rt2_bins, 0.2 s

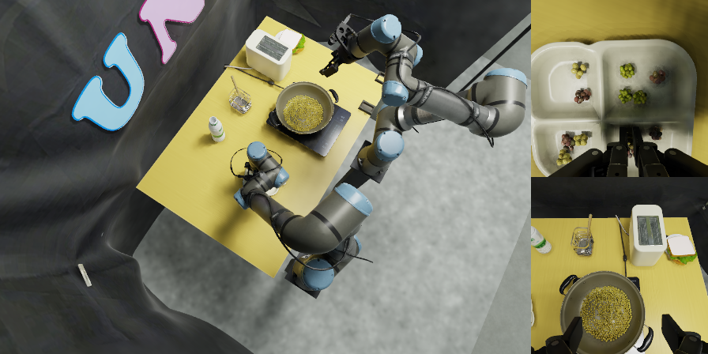R 379 -363 414, 47 0 -88, 0 -100 0, 87. L 433 40 19, 0 0 -100, 94 35 0, 9. Camera 196 374 1440, 13 -22 -97, -85 -53 1

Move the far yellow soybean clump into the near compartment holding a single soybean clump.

0 128 128 128 128 128 128 1 120 129 143 128 128 128 255
